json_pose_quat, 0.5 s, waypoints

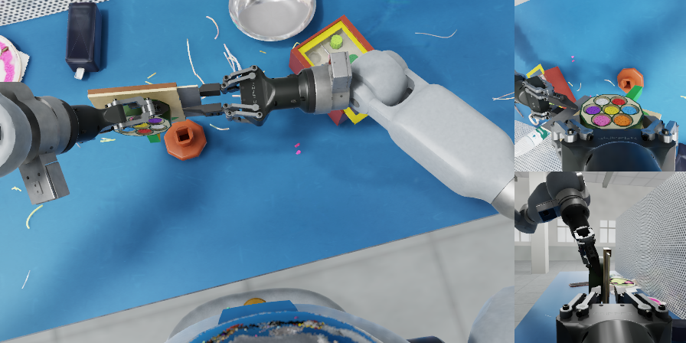R 425 60 218, 3 100 2, 100 -3 1, 21. L 412 134 212, 33 -47 -82, 3 87 -49, 90. Camera 80 2 1021, 27 -4 -96, -13 -99 0
{"right": {"position": [0.425, 0.060, 0.218], "rotation": [0.495, -0.499, -0.490, -0.515], "gripper": 0.021}, "left": {"position": [0.412, 0.134, 0.212], "rotation": [0.163, -0.028, 0.953, -0.253], "gripper": 0.090}}

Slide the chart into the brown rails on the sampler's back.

{"right": {"position": [0.423, 0.001, 0.213], "rotation": [0.482, -0.520, -0.488, -0.510], "gripper": 0.022}, "left": {"position": [0.413, 0.136, 0.210], "rotation": [0.164, -0.029, 0.954, -0.250], "gripper": 0.049}}
